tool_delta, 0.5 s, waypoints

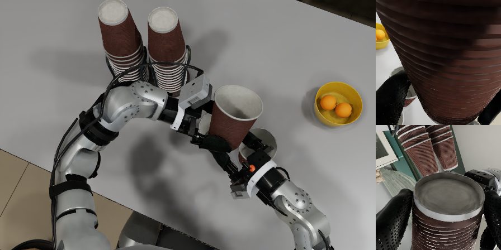R 73 716 226, -66 12 74, -72 -38 -58, 65. L 75 695 237, 93 26 -24, -11 -42 -90, 78. Camera 961, 0 94 33, 100 0 0

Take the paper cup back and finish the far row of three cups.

R499499500500499500497 L505500499500501500501
